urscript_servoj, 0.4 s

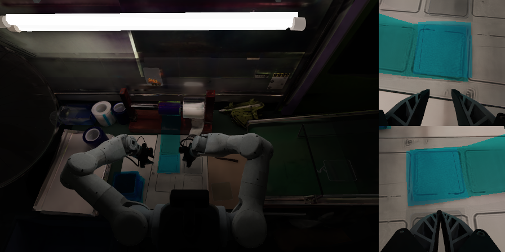R joints -163 76 132 -92 89 17 15, 407 50 85, 5 44 -90, 100 -9 1, 0. L joints 152 37 -113 -93 -53 1 -39, 399 250 84, 5 -40 -91, -100 -6 -2, 30. Camera -100 -18 1278, 53 3 -85, 3 -100 -2
servoj([-2.8401, 1.3208, 2.2952, -1.6076, 1.5485, 0.3037, 0.2574]) # right
rq_move(255) # right
servoj([2.6463, 0.6480, -1.9790, -1.6269, -0.9227, 0.0202, -0.6779]) # left
rq_move(158) # left

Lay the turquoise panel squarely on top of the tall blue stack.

servoj([-2.8859, 1.4755, 2.2400, -1.4856, 1.5660, 0.2265, 0.3173]) # right
servoj([2.7544, 0.7545, -2.0210, -1.5688, -0.9243, 0.0058, -0.6609]) # left
rq_move(160) # left
